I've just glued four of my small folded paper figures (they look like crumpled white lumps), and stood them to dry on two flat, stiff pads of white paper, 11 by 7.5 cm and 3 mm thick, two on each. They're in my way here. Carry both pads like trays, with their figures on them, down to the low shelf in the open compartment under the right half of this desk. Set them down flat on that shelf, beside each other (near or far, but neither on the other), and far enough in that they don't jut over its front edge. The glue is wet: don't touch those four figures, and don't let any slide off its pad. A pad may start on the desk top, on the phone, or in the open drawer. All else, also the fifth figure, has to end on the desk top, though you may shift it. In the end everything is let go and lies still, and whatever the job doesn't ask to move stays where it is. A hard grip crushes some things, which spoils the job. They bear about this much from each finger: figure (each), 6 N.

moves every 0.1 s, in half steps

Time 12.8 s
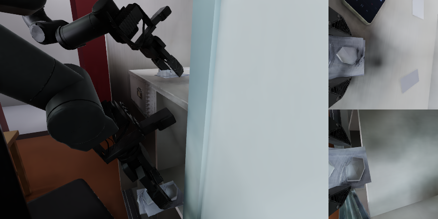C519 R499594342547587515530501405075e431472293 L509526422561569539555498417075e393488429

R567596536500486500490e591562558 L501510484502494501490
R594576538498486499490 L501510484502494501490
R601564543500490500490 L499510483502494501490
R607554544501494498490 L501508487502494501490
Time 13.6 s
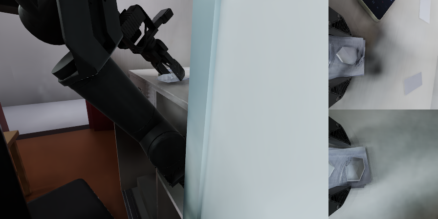C519 R532616354546587519538501408075e461487321 L509528417557570544562499422075e400485434

R524514515 L500504496
R512510510
R506506506 L498504499
R500504504
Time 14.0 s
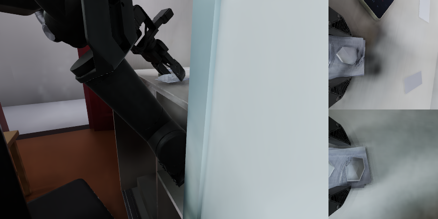C519 R536618356546587519538500407075e466487327 L509528417557569544562499422075e401485435

R496504502
R493504503
R493502503
R493502503
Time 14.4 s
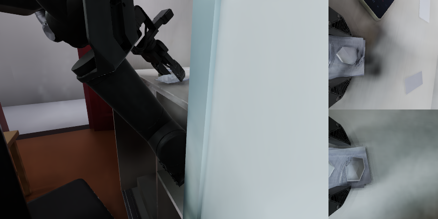C519 R536618357546587519538501407075e466487328 L509529417557569544562499421075e401485435

R493502500
R492504497
R494502498
hold
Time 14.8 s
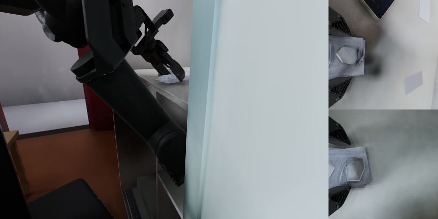C519 R535618357546587519538501408075e466487328 L509529417557569544562499421075e401485435

hold
hold
hold
R500504500 L500506500
R500508500 L500512500
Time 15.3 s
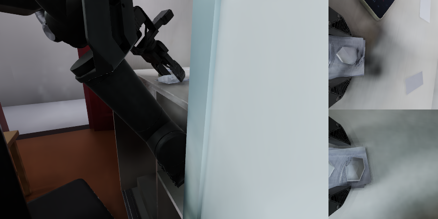C519 R535619356545587519538500408075e466487328 L509529417557569544562499422075e401485435

R501508503 L500510500
R504504505 L500506500
R505502503 L500504500
R500500500 L500500500
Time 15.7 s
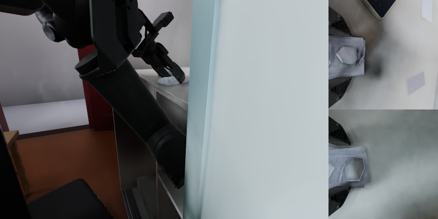C519 R535619356546587519538500407075e468487331 L509531417557570544562499422075e401485435

R500500500 L500500500
hold
hold
hold
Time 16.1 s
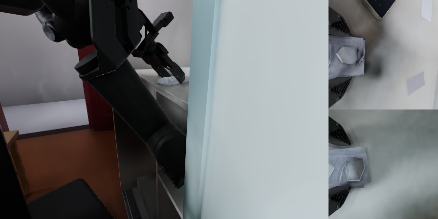C519 R535619356546587519538501408075e467487331 L509531417557569544562500422075e401485435

R501500498500500500519 L500500500500500500518
R501500498500500500519 L500500500500500500518
R500498500500500500519 L500498500500500500519
R502496501500500500511 L500498500500500500511
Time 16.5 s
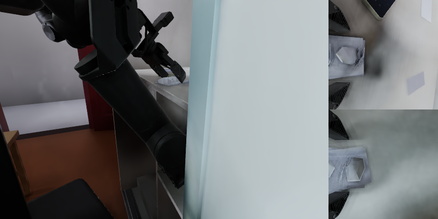C519 R535619356545587519538501408094e467487330 L509531417557569544562500422093e400485435

R497494498502500497505 L498484499498502496505
R492490495503500495500 L497468498493506493500
R471472486506498487500 L486444503491510487500
R460454482511496479500 L475422513490510482500
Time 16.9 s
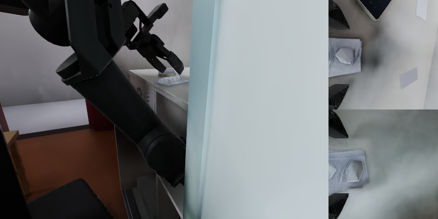C519 R533614357552582524539502408097e460487322 L507522417563567538558492419096e395485441

R430434472515496476500 L452416527494512480500
R418418469514496474500e413468395 L432418540497512479500
R413410480512496477500e422458403 L413436551501510484500
R405412492509494482500 L407448557506506487500e380486552
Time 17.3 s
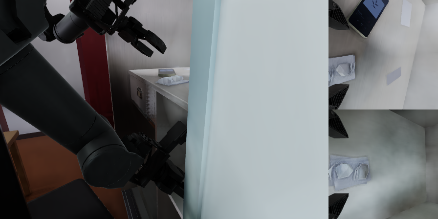C519 R520597353566568532542503409097e444481304 L493507425575558532549484414096e377483455

R413406506507496488500 L402464561510504488500e371478539
R417406511504500493500 L398476561511504490500
R425406526499500497500 L395484564511502493500
R426410534496500502500 L398484563513502494500
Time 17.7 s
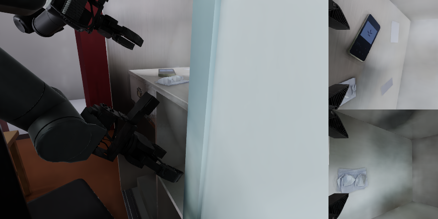C519 R506580356569564533542502409097e434472292 L475502437579550535546487412096e354476464

R436410545495502508500 L395494561512502496500
R440410550493502512500 L393498560513502499500e385396531
R447406561491502514500e498472473 L392504562513502501500e400386527
R450404568492502516500 L394504563511500502500
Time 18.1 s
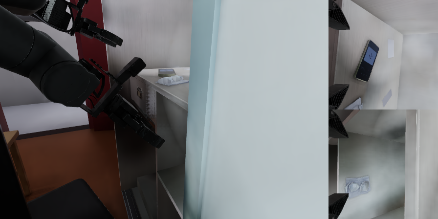C519 R493561366564573525539498408097e431465285 L452500452582543538545495411096e331452472

R461400580496502514500 L408506555510500504500
R472398582495500511500 L423506543507500504500
R487398589497498508500 L440506531
R502398594498498506500 L454508523501500506500
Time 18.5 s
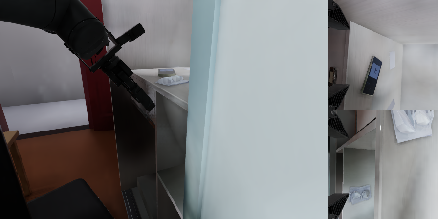C519 R487542381557580520540495408097e431469290 L438500460581543540545499411096e324434477

R512404593496496502500 L471504515
R525406592494494498500 L481504512
R535424591494490501500 L490504505
R550436589497488501500 L494504501
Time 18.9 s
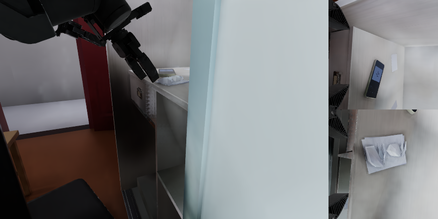C519 R490527398552583519546491412097e434483310 L435501462581544540545499411096e324430477

R562458575500486504500e564546605
R563474568504484509500e571532590
R565486551503486507500
R554494541505490508500e542512560
